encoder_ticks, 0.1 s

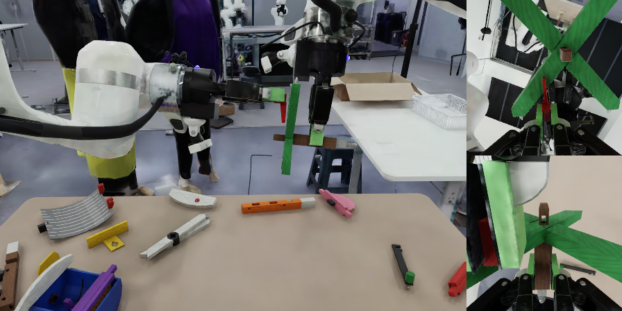R joints 44 16 -30 -72 19 69 -63, 489 -156 319, -36 11 -93, 92 -10 -37, 21. L joints -11 6 -16 -106 -94 110 -87, 501 -86 396, -12 -99 -7, 93 -9 -36, 10. Camera -90 -28 567, 90 3 -44, 3 -100 -2
2553,2234,1708,1228,2270,2831,1330,21,1919,2119,1869,838,983,3295,1064,10

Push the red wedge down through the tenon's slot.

2553,2234,1708,1228,2270,2831,1330,0,1919,2145,1870,865,998,3294,1063,0
